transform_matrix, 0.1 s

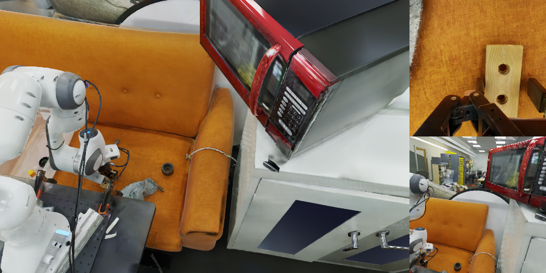R 341 43 67, -13 3 -99, 18 98 1, 55. Camera -107 -520 1339, 51 10 -85, 19 -98 0
matrix: -0.974 0.182 -0.132 0.341 0.180 0.983 0.033 0.043 0.136 0.008 -0.991 0.067; gripper: 0.055

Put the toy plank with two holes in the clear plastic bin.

matrix: -0.974 0.183 -0.132 0.340 0.180 0.983 0.035 0.042 0.136 0.010 -0.991 0.065; gripper: 0.050
